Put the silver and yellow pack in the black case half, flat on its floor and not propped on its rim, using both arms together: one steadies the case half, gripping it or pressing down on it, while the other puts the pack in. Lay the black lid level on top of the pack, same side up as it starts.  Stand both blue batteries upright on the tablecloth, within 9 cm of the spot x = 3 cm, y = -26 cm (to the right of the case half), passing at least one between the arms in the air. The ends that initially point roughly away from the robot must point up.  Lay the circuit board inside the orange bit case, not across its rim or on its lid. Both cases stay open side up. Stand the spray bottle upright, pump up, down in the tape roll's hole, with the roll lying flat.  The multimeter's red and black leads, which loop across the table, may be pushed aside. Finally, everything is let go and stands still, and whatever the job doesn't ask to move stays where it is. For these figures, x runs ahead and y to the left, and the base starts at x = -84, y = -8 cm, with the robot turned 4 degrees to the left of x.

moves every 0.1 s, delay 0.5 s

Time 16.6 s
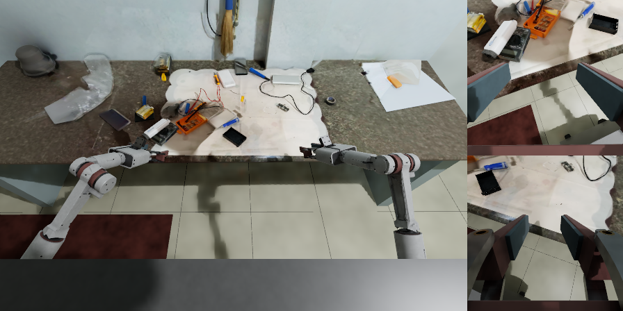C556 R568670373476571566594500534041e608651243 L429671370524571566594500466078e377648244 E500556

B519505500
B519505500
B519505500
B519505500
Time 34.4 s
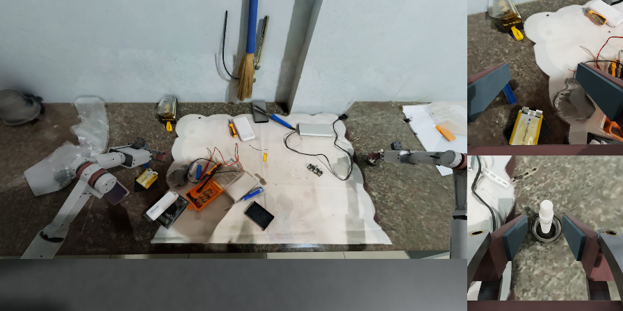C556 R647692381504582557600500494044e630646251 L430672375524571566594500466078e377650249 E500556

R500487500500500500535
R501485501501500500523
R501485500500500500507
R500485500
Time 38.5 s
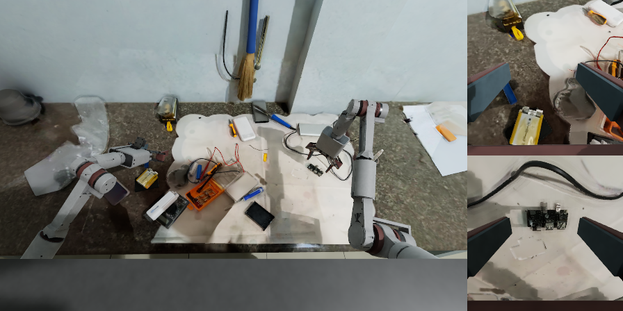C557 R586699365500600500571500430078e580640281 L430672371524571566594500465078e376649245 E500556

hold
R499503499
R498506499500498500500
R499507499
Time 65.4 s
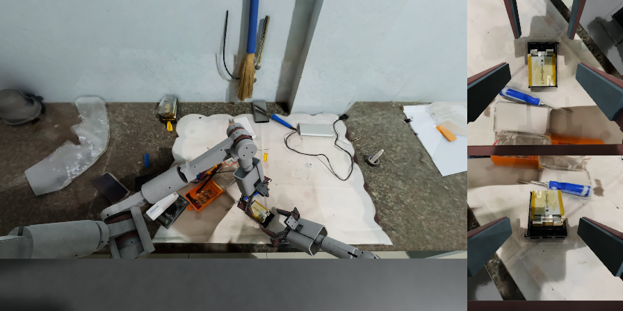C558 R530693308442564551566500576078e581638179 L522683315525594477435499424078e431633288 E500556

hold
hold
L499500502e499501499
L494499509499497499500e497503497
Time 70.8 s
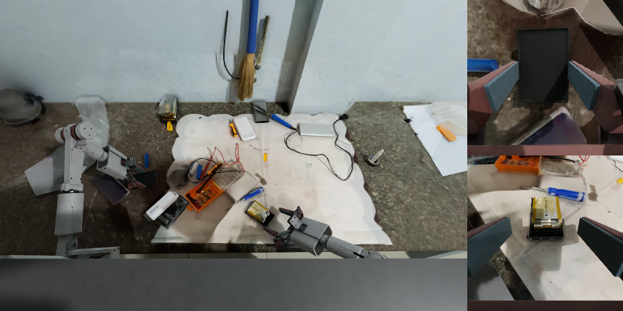C558 R531689307442564551566499575078e581638178 L412696347533594507523499403060e405649261 E500556

hold
hold
hold
R500499502500498501500e505503505
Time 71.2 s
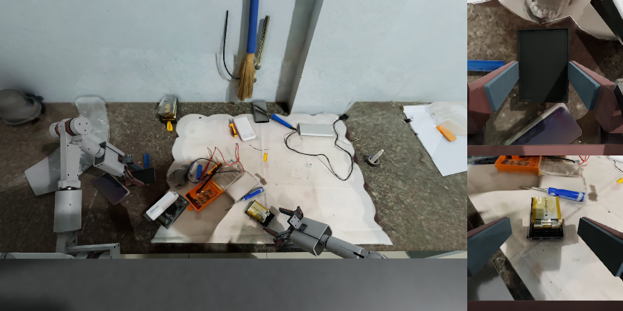C558 R531689307442564551566499575078e582638179 L412692347533594508523500403060e405649262 E500556

R498496507500494502500e516512517
R499491515501489502500e530521534
R504486521502484502500e544526551
R513482525501481501500e554525566
R525476529501480498500e561519578
R538469531502480496500e564508582
R549463530501481495500e564496583
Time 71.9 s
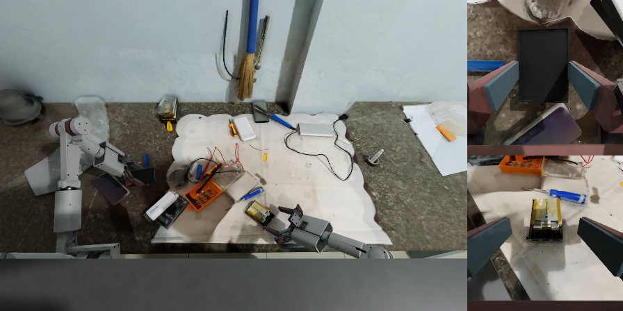C558 R531688310436563545558501581078e590643188 L412692347533594507523500403060e405649262 E500556

R555458528500484494500e560485577
R557455525501487494500e554478566
R552458519501490494500e544475552
R541466513500493495500e533478537
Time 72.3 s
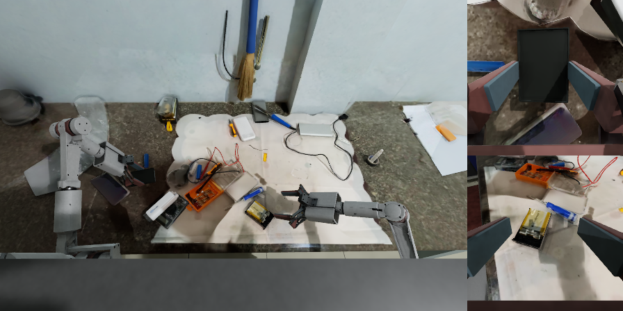C558 R540678319426563523531501595078e613649217 L412692347533594507523500403060e405649262 E500556

R524478508501497497500e519486521
R510491504e507494507
R502498500
hold
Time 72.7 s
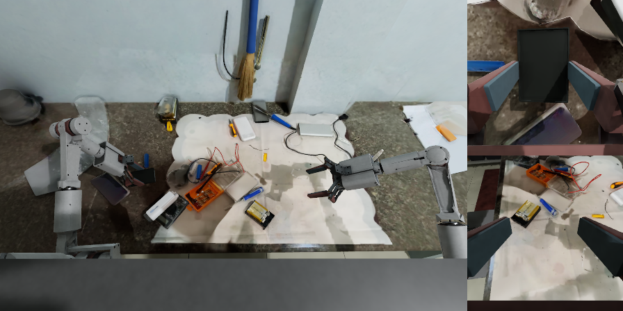C558 R562660328428569507509500600078e634644244 L412692347533594507523500403060e405649262 E500556

hold
hold
L505500502500501500490e501499501
L520499506500504499490e502498505
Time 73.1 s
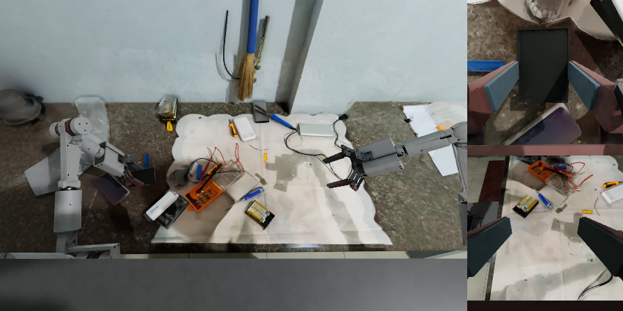C558 R569654330429571506507499600078e641639252 L412692347533594507523500403060e405648263 E500556

L540497509501508497490e505497509
L558495511501512497490e508496512
L574494509501515497490e510494516
L586492505501517496490e512493518
L593491497501519496490e514491520
L595491488501520498490e515490521
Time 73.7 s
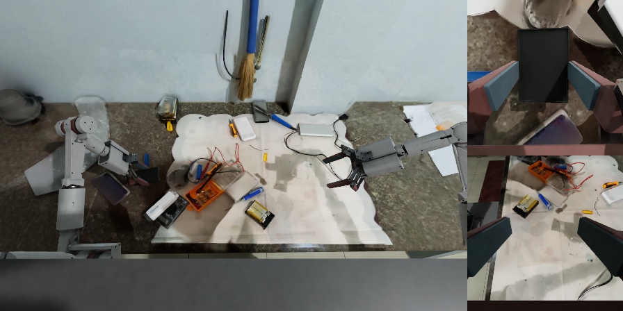C558 R569654330429571506507499600078e641639252 L421692349535594506517500401060e406648265 E500556

L595492478501521499490e517489521
L590494469501521500490e518488521
L581496462501520501490e518487520
L571499458501519502490e518486519
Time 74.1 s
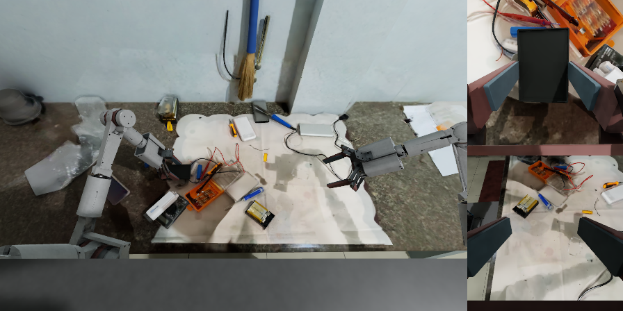C558 R569654330429571506507499600078e641639252 L457689351541591497492501400060e411645272 E500556

L559503457501517503490e517486518
L546506458501516504490e516487515
L535507462501513504490e515488513
L525506470501510504490e512490510
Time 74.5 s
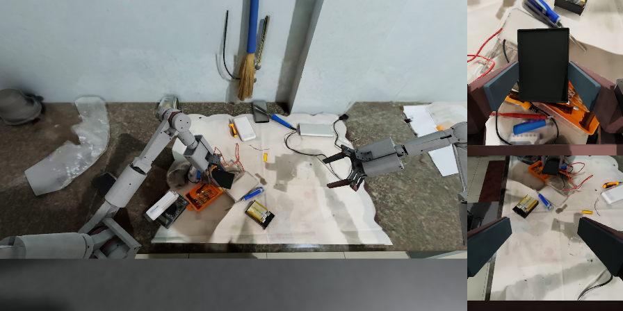C558 R569654330429571506507499600078e641639252 L496687339539591486462502407060e418640281 E500556

L516506478501508503490e509492507
L509503488501504502490e504496504
L502501496e501498502
hold
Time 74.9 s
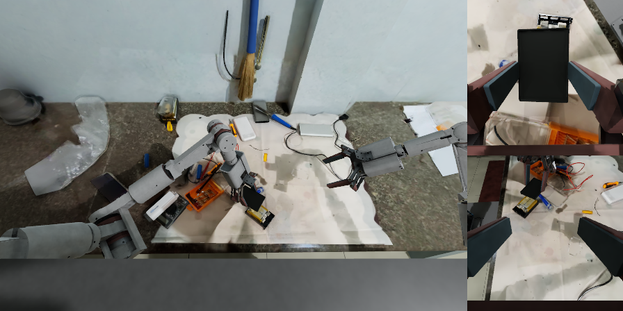C558 R569654330429571506507499600078e641639252 L518689321530593479442500418060e425635287 E500556

hold
hold
hold
R500500500499500500461 L501506500
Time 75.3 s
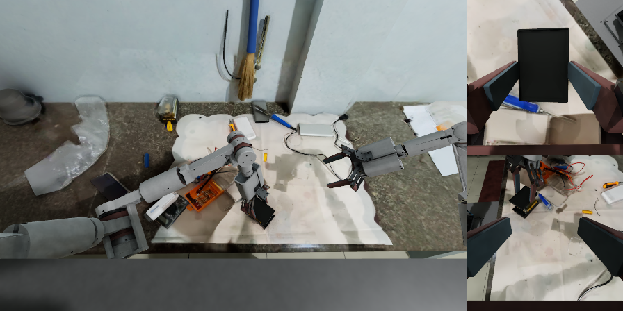C558 R569654330429571506507499600078e641639252 L522690314525594478436499423060e428633290 E500556

R500500501500500500461 L502512500
R500500501500500500470 L501513500
R500500500500500500489 L500510500e505506490
L500508500e507506489
L502507499
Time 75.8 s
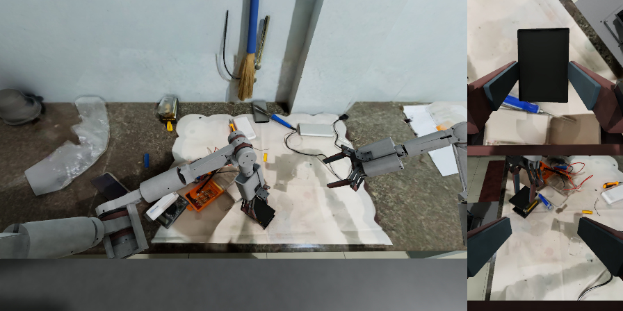C558 R569654330429571505507500600069e641639252 L523691315526594478437499423060e428633290 E500556

L501504499500500500515
L500500500500500500515
L500500500500500500513
L500500500500500500505
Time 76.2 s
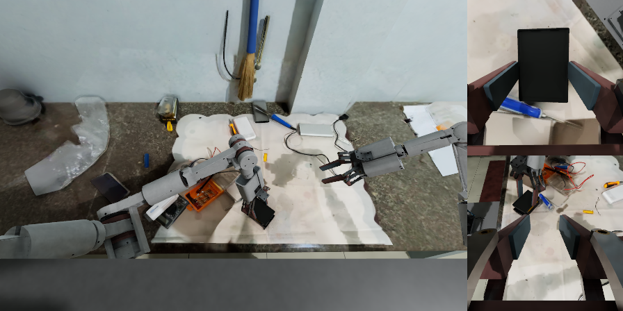C558 R569654330430571505507500600038e641639252 L523696315526594478436499423060e429634288 E500556

hold
hold
hold
L500494500
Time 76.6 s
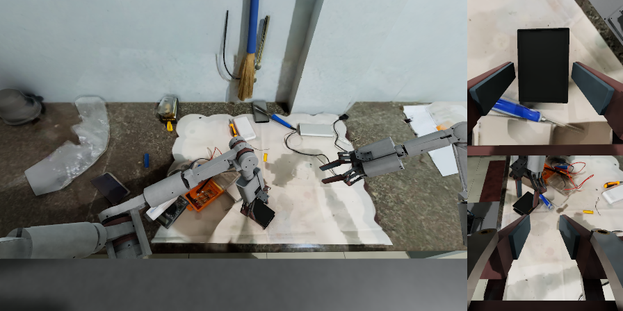C558 R569654330430571505507500600038e641639252 L523696315526594478436499423073e430634287 E500556

L500488500
L501486500
L501486500
L500487501
L500488501e504500498
L500492500e504500497
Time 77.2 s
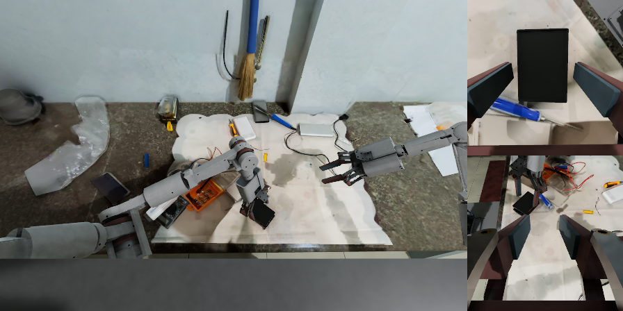C558 R569654330430571505507500600038e641639252 L523695315525594478436499423073e430634287 E500556

L501493500500500499462
L500492500500500500462
L500491500500500500472
L501492500500500500490
